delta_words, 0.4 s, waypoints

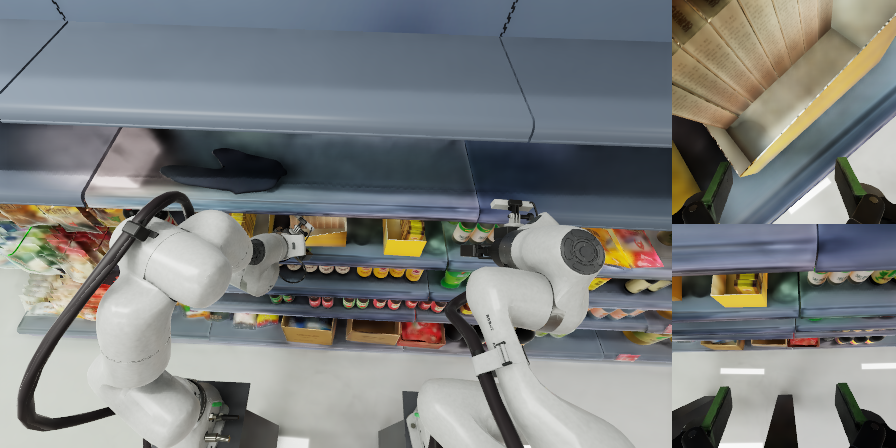R 376 745 415, 0 88 48, 100 2 -3, 85. L -120 1063 628, 26 79 56, 76 19 -62, 85. Camera 1133, 1 83 55, 100 -1 0

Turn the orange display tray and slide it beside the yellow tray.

L right 16 down 14 away 17 tipnear 1 cw 3 tipleft 1
